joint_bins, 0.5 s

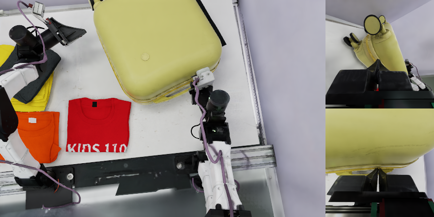R joints -9 51 22 6 -20 -10, 303 -294 127, 90 23 -36, 25 -97 3, 0. L joints -6 129 83 43 51 -60, 539 105 165, 55 -83 -3, -38 -28 88, 0. Camera 66 -159 885, 20 -2 -98, -10 -100 0

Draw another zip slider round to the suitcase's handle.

128 128 127 131 128 128 0 126 171 190 126 127 77 0
